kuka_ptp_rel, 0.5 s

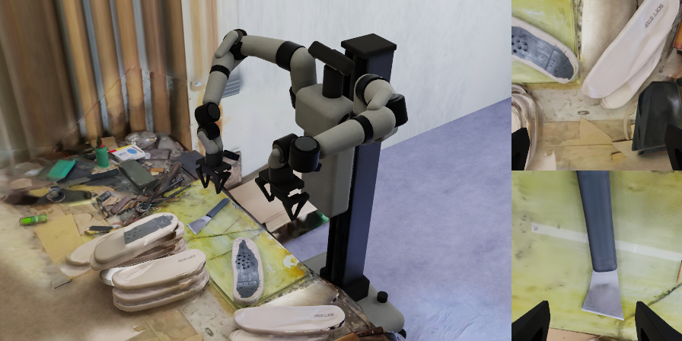R joints -76 68 -87 -120 -68 -47 -33, 359 -173 101, 15 8 -99, -35 94 2, 52. L joints -106 57 -91 -65 29 -89 -99, 399 293 348, -6 0 -100, -6 100 1, 89. Torso joints 464. Base. Camera 1056 1252 1250, -43 -71 -56, -86 52 0

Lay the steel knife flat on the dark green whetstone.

R: PTP_REL {A1 3.28, A2 -0.59, A3 2.42, A4 -1.66, A5 -8.84, A6 -2.91, A7 3.71}
R: GRIP(53.6)
